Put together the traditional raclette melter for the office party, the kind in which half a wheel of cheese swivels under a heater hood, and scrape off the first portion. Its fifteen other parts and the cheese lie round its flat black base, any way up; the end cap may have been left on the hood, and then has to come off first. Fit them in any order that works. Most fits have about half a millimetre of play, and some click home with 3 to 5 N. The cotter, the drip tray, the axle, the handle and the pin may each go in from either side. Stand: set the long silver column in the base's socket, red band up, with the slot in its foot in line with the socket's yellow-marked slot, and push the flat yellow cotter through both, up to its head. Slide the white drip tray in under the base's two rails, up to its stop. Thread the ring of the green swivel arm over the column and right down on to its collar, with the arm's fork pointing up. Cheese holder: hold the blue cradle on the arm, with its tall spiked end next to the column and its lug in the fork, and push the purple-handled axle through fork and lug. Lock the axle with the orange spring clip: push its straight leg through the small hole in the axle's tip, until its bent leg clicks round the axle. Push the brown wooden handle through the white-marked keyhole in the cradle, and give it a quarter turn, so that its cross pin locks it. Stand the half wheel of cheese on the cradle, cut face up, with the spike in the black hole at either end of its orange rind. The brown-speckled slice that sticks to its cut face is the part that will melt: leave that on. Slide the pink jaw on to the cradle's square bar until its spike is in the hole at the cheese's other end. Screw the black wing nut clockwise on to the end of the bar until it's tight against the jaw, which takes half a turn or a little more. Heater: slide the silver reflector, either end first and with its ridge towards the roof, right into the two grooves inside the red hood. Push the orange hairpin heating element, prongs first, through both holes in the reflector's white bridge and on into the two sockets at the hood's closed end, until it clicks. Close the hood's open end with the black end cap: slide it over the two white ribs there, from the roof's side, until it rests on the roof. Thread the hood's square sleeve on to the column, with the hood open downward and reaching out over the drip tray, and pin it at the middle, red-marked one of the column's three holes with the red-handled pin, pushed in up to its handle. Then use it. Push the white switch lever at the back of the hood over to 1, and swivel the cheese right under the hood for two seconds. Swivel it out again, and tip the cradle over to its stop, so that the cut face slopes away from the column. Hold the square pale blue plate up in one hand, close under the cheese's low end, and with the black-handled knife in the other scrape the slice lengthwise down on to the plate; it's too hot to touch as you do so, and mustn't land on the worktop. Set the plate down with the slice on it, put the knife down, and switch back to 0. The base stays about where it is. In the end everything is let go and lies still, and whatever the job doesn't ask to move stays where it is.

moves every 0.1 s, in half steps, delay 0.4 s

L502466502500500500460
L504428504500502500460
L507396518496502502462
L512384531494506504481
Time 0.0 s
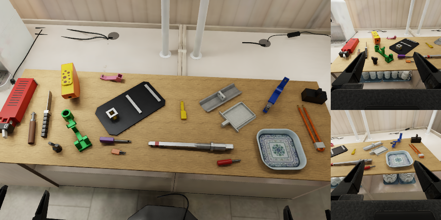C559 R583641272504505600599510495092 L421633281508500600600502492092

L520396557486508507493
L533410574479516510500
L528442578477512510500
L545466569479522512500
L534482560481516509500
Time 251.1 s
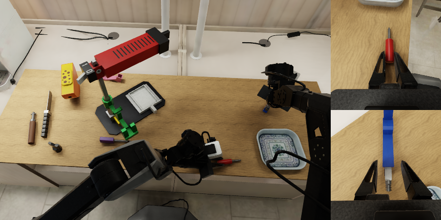C559 R603672371539578550579500438041 L550684314585551511513499401015

L475462538488464505490
L472466534488464505490
L472462534488466503490
L472460532490466501490
L468462532490464501490
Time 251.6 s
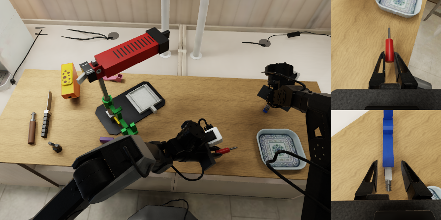C559 R603672371539578550579500438041 L545673321577558526538490408015

L466462528492464501490
L464462531492464499490
L462460527494462498490
L458460527494462498490
L458460523494464496490
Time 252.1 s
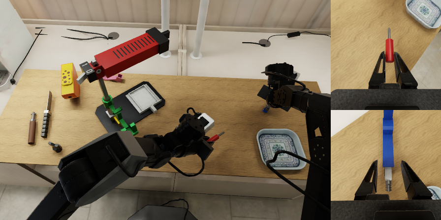C559 R603672371539578550579500438041 L537667329564564542566483427015

L456458525496462496490
L453458521498462498490
L453458517500464496490
L451456515500464496490
L447456516500462496490
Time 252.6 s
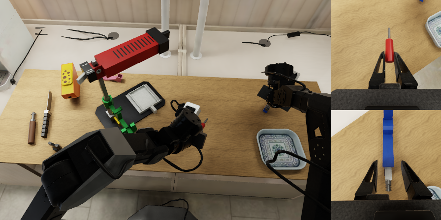C559 R603672371539578550579500438041 L526660335546568557587478455015

L445454514502462496490
L445450512504462494490
L445448510506462494490
L442448508508464493490
L440448504510464493490
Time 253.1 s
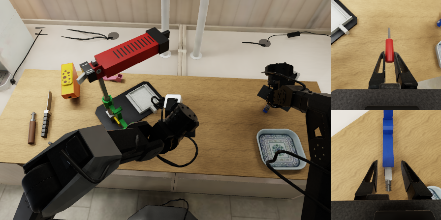C559 R603672371539578550579500438041 L513652338525568569596476488015

L438448502510464493490
L438446498510464493490
L436444498512464493490
L436440496516466493490
L434438497518466493490
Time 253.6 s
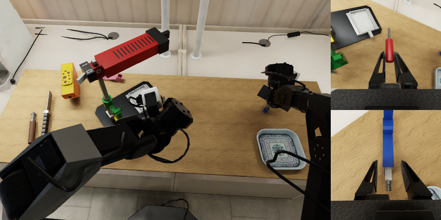C559 R603672371539578550579500438041 L499642340505563577594472517015

L431438493518468493490
L431438493520468493490
L435444495520472493490
L439452494516476495490
L456468501510486497490
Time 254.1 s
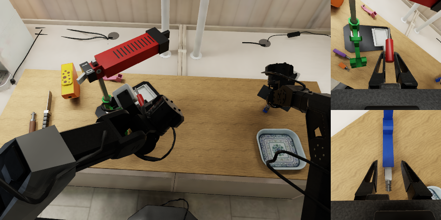C559 R603672371539578550579500438041 L483630339482554583583463542015

L472484508504494500490
L483492511
L485492511
L485492511504498498490
L485492509
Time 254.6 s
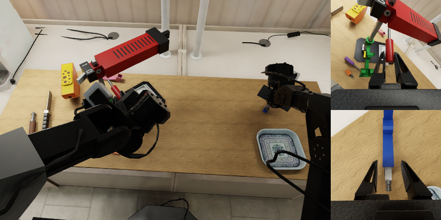C559 R603672371539578550579500438041 L470620338468544584573455552015

L484492507
L490492505
L494494500
L498494500
L498494500
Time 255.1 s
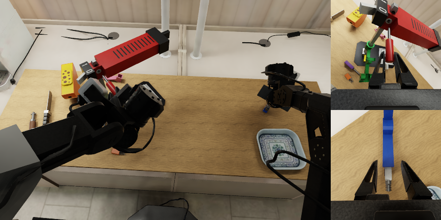C559 R603672371539578550579500438041 L467619341467543584572454552016

L498496500
L498496500
L500496500
hold
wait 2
L498498502500498498490
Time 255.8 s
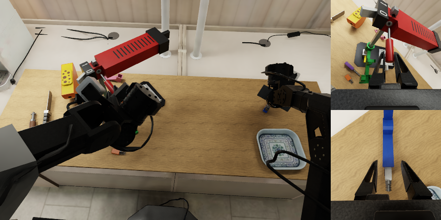C559 R603672371539578550579500438041 L466618341467543584571453552016

L498498506498498498490
L495498510
L491500513
L493502509
L494502506
L496502506
L496502506
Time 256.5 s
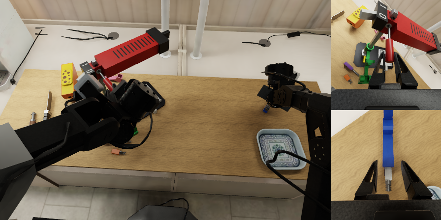C559 R603672371539578550579500438041 L465617343467544584571453553016

L496502506
L495502508
L495502508
L495502508
L494502506
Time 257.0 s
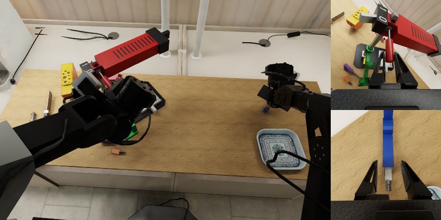C559 R603672371539578550579500438041 L464617344467544583571453553016

L495500508
L495500508
L493500511
L493500511
L493502511
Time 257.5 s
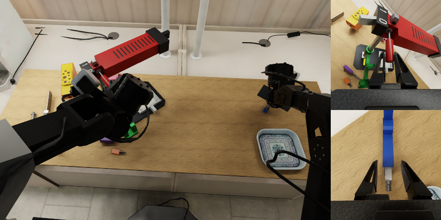C559 R603672371539578550579500438041 L463618346467544583571453553016

L495504510
L495504508
L497502508
L495502508
L493502511
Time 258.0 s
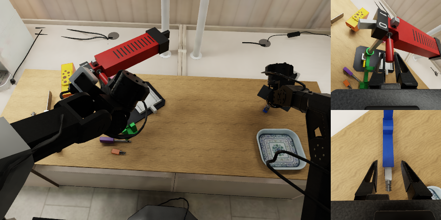C559 R603672371539578550579500438041 L461618348467544583571453553016

L493502511
L495502508
L495502508
L495502508
L495502508
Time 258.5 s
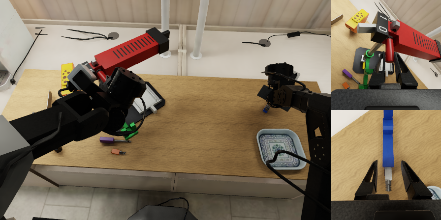C559 R603672371539578550579500438041 L460618350467544583571453553016

L495502508
L496502506
L498502504
hold
hold
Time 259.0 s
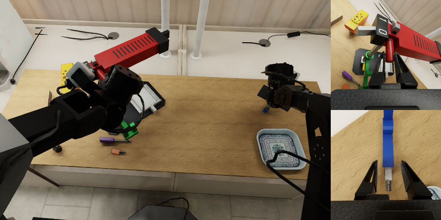C559 R603672371539578550579500438041 L459618351467544583571453553016

hold
hold
L500502502500500500517
L500502502500500500517
L500502500500500502512
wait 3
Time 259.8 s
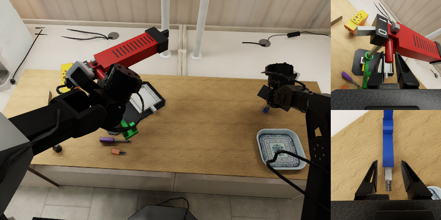C559 R603672371539578550579500438041 L458618352467544583570453553025

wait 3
L510484477
L521468452502500498500
L518450445498506498500
L504442450492510501500
L473434464484514505500
L450430473479518510500
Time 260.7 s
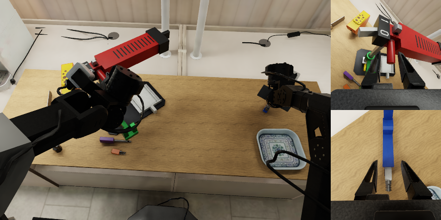C559 R603672371539578550579500438041 L459617349465544583570454554031

L434432481481518509500
L435438483481520509500
L439450482481524509500
L443456482483524511500
L446464480487526513500
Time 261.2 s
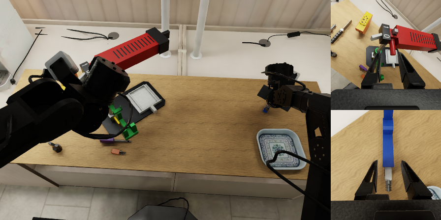C559 R603672371539578550579500438041 L455604339473553580580467549031

L453468481487528513500
L457474481489526513500
L461478483491528513500
L467484482491530513500
L467486484491528513500
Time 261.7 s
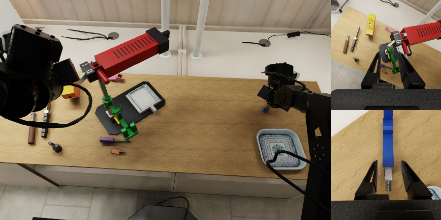C559 R603672371539578550579500438041 L441594334486566574595488528031

L471490486493528513500
L473494488495528512500
L477498490493530515500
L477502492493530515500
L480504495495530512500
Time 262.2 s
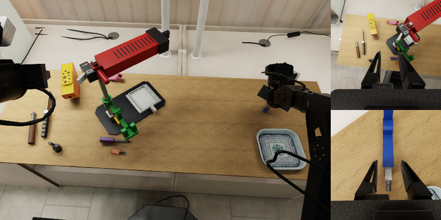C559 R603672371539578550579500438041 L434591330499571570600502500031

L482510499495532512500
L484514501495532510500
L484518503495530510500
L484524505493530511500
L486530505493532511500
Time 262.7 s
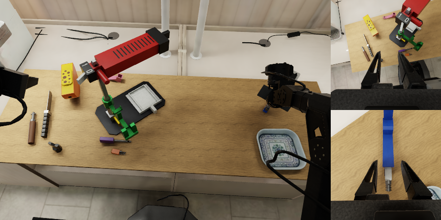C559 R603672371539578550579500438041 L429591328510575566594515468031

L487534509493534509500
L487536509492534507500
L487542513492532505500
L487546515492532505500
L489552519492534503500
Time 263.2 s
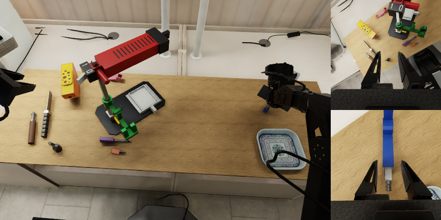C559 R603672371539578550579500438041 L427596328521578559579523442031

L491558521492534501500
L491568521490532499500
L493574519490534497500
L495548510492518497500
L499550510492514497500
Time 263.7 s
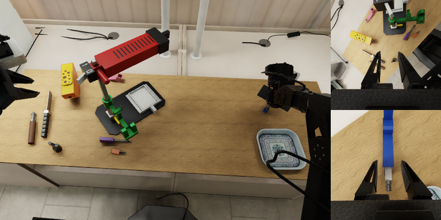C559 R603672371539578550579500438041 L424608333535582545551524417031

L503556512496524494500
L503560512494522494500
L503568510490518495500
L511570507491520493500
L512574505491522493500
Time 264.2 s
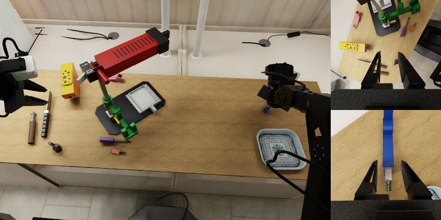C559 R603672371539578550579500438041 L424620335545583532532519407031

L514578503489520493500
L516576501489518493500
L520574499489518493500
L514548499492510495500
L516548497492508497500
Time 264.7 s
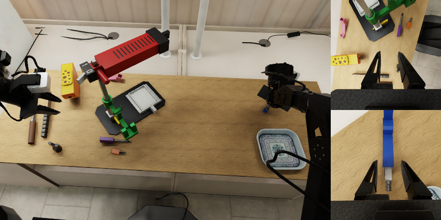C559 R603672371539578550579500438041 L426639338554582517513512401031

L522556494496510496500
L528570492492512495500
L519550491492508495500
L522548492494506496500
L526550492496508496500
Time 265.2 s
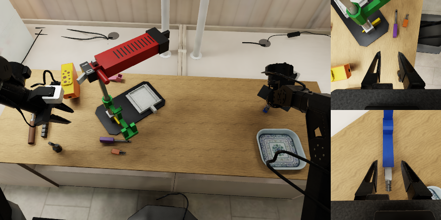C559 R603672371539578550579500438041 L429653338559581507502507400031

L529554490494508496500
L523546490494506496500
L520534493
L518526495
L518522495
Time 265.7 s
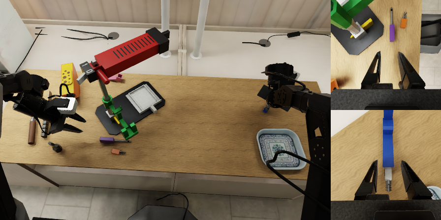C559 R603672371539578550579500438041 L435667336561579498495502400031

L516518495496502500500
L512516495
L510514497
L510512499
L510514497
